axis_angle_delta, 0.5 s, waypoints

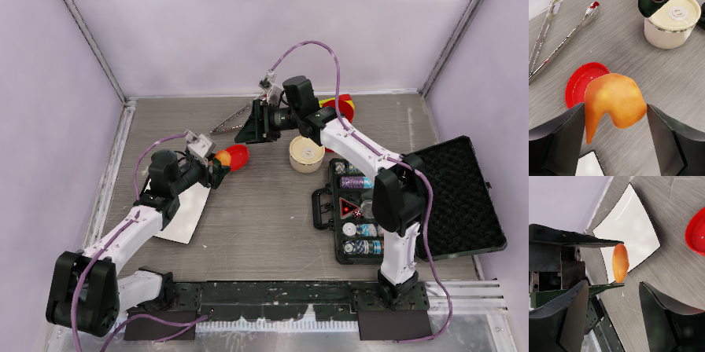R 372 77 247, 19 90 -38, 49 -42 -76, 48. L 334 151 188, 73 -64 -25, -67 -74 -4, 56. Camera -167 5 971, 50 2 -87, 0 -100 -3

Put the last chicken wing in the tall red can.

right position: -1.3 0.2 2.2; rotation: 0.62 -0.52 0.59 2.8
left position: 0.4 -0.9 5.0; rotation: -0.30 -0.94 -0.18 9.4; gripper: 1.6
